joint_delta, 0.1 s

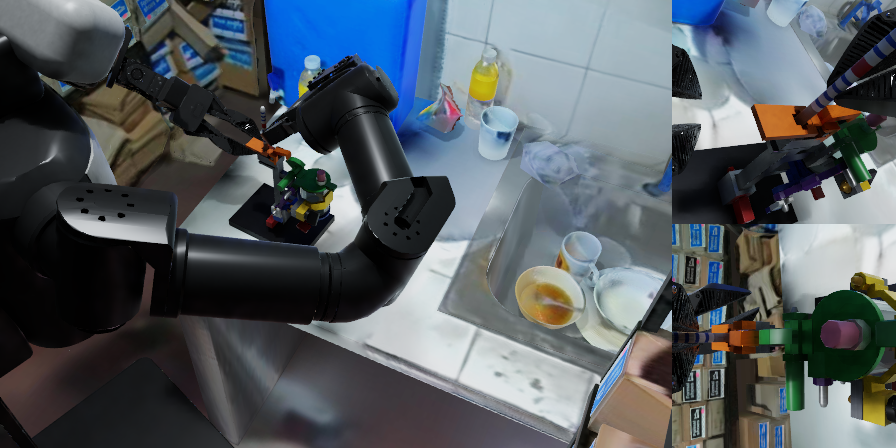R joints -76 -39 74 -102 140 -37 -56, 431 38 228, -17 69 -70, -97 -23 0, 7. L joints -57 73 -83 -126 23 19 -9, 454 110 138, 51 -63 -58, -82 -16 -55, 17. Camera -143 -708 1068, 46 46 -76, 71 -70 0

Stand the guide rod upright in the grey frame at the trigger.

R504501502502503504501493 L500500500500500500500501
